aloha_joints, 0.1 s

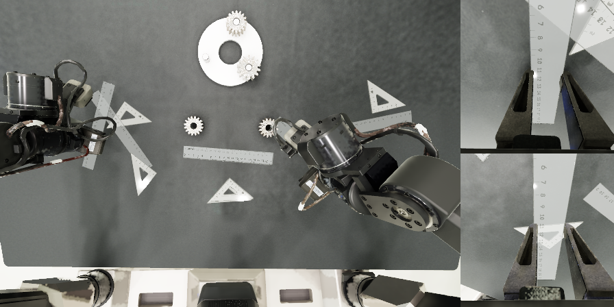R joints 39 94 -84 54 -20 -12, 289 -175 79, 0 1 -100, 73 -68 -1, 27. L joints -6 99 -73 36 -1 15, 338 308 12, 0 -1 -100, -34 -94 0, 27. Camera 380 -3 563, -16 1 -99, 1 -100 -1
[-0.101, 1.723, -1.274, 0.627, -0.025, 0.259, 0.27, 0.680, 1.645, -1.460, 0.944, -0.344, -0.205, 0.27]

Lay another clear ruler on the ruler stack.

[-0.102, 1.725, -1.265, 0.619, -0.016, 0.258, 0.14, 0.831, 1.819, -1.669, 1.042, -0.388, -0.290, 0.14]
